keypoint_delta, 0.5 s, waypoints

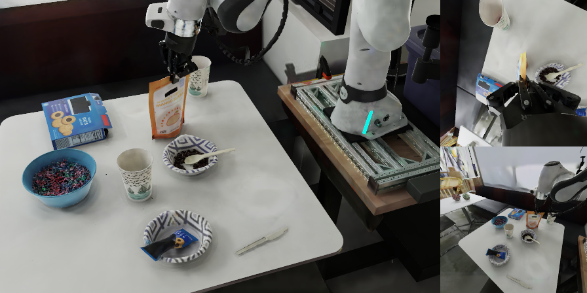R -117 655 1074, -20 96 20, 67 28 -69, 9. Camera 852, 1 64 77, 100 -1 0

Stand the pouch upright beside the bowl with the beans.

R499499501477491526528511474
